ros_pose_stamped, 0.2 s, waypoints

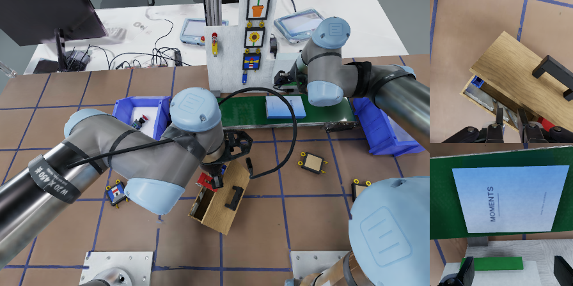R 702 -290 189, 31 -1 -95, 5 100 0, 86. L 343 0 253, -5 -6 -100, -98 -18 6, 19. Camera 183 -26 814, 41 5 -91, -1 -100 -6
right_pose: {position: {x: 0.7015, y: -0.2897, z: 0.1888}, orientation: {x: 0.026, y: 0.987, z: -0.003, w: 0.158}}
right_gripper: {position: 0.0860}
left_pose: {position: {x: 0.3430, y: 0.0005, z: 0.2525}, orientation: {x: 0.767, y: -0.641, z: 0.001, w: 0.037}}
left_gripper: {position: 0.0193}

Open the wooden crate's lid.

right_pose: {position: {x: 0.7015, y: -0.2897, z: 0.1887}, orientation: {x: 0.025, y: 0.987, z: -0.004, w: 0.158}}
right_gripper: {position: 0.0867}
left_pose: {position: {x: 0.3406, y: 0.1081, z: 0.2247}, orientation: {x: 0.887, y: -0.460, z: -0.020, w: 0.037}}
left_gripper: {position: 0.0404}
